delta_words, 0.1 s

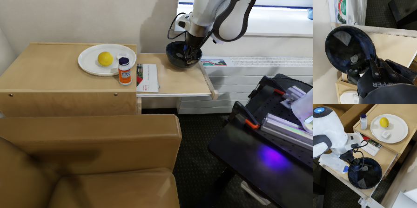R 174 444 719, -4 98 19, 16 19 -97, 8. Camera 501, 4 71 70, 100 -6 0

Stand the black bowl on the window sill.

R right 1 up 58 tipaway 0 close 8
